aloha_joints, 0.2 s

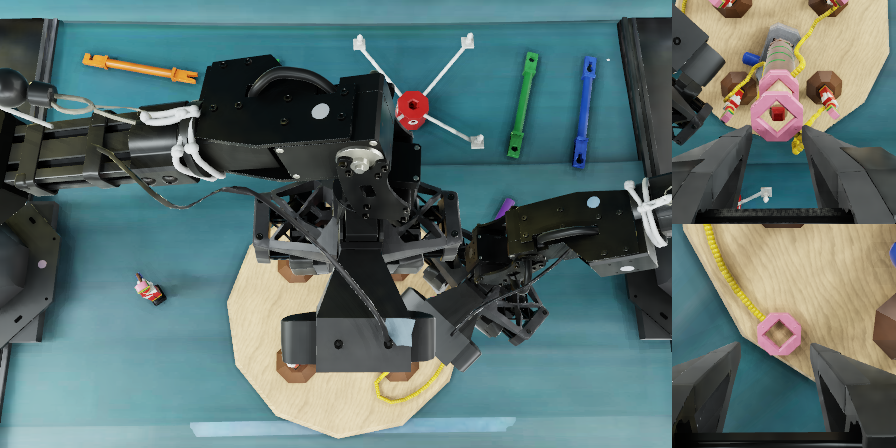R joints 4 2 37 12 44 -50, -51 -141 54, -14 12 -98, 70 71 -1, 41. L joints -2 26 -43 -10 107 83, -50 -7 272, -16 1 -99, -1 100 1, 29. Camera -160 12 775, 28 -1 -96, 0 -100 1
[-0.038, 0.462, -0.753, -0.177, 1.860, 1.452, 0.41, 0.076, 0.028, 0.644, 0.211, 0.770, -0.864, 0.59]

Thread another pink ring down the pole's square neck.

[-0.035, 0.455, -0.755, -0.181, 1.861, 1.456, 0.32, 0.076, 0.028, 0.644, 0.211, 0.770, -0.864, 0.60]
